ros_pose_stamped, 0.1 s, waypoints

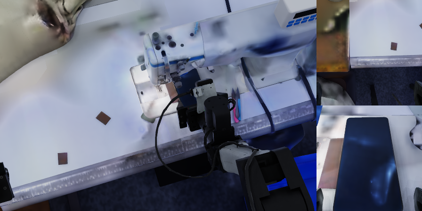R 415 -235 31, 82 1 -57, 2 -100 0, 95. L 277 269 306, 49 -1 -87, 0 -100 1, 98. Camera 51 -17 1045, 35 -10 -93, -28 -96 0
right_pose: {position: {x: 0.4147, y: -0.2351, z: 0.0305}, orientation: {x: -0.885, y: -0.008, z: -0.466, w: 0.002}}
right_gripper: {position: 0.0948}
left_pose: {position: {x: 0.2765, y: 0.2692, z: 0.3057}, orientation: {x: 0.967, y: -0.001, z: 0.255, w: 0.005}}
left_gripper: {position: 0.0981}

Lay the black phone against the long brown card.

right_pose: {position: {x: 0.3598, y: -0.2534, z: 0.0610}, orientation: {x: -0.891, y: -0.004, z: -0.455, w: 0.002}}
right_gripper: {position: 0.0951}
left_pose: {position: {x: 0.2766, y: 0.2692, z: 0.3061}, orientation: {x: 0.967, y: -0.001, z: 0.256, w: 0.005}}
left_gripper: {position: 0.0982}
